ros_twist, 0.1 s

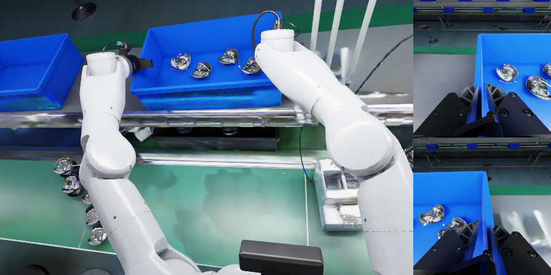R 734 10 339, 77 -2 -64, -3 -100 -1, 13. L 700 482 339, 77 3 -64, 4 -100 0, 11. Camera 7 0 987, 49 26 -83, 14 -97 -22

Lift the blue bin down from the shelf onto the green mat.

right_twist: {linear: {x: 0.000, y: 0.009, z: 0.000}, angular: {x: 0.02, y: 0.06, z: 0.03}}
right_gripper: {position: 0.000}
left_twist: {linear: {x: 0.000, y: 0.000, z: 0.000}, angular: {x: 0.00, y: 0.00, z: 0.00}}
left_gripper: {position: 0.000}
